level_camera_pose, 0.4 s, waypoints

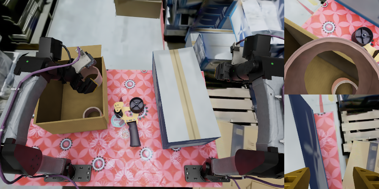R 353 578 370, 6 87 48, 99 0 -12, 47. L -200 607 361, 53 78 32, 61 -8 -79, 85. Camera 850, 2 90 43, 100 -2 0
R588645342506587548599500488047 L450652340553578532561492421085

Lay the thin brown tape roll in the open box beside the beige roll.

R588645342506587548599500488046 L442662341558576530559486420044
